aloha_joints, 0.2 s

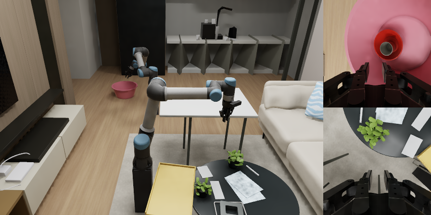R joints -187 -77 73 -86 -90 47, 600 -784 -237, 1 0 -100, -81 -59 0, 24. L joints -73 -28 74 -135 -59 -1, -468 1482 -734, -49 -17 -86, 82 25 -52, 26. Camera 172 -2320 619, -2 89 -45, 100 2 0
[-1.274, -0.486, 1.292, -2.353, -1.027, -0.013, 0.30, -3.256, -1.347, 1.274, -1.506, -1.570, 0.821, 0.28]

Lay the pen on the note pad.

[-1.274, -0.486, 1.292, -2.353, -1.027, -0.013, 0.30, -3.282, -1.342, 1.261, -1.485, -1.567, 0.823, 0.28]
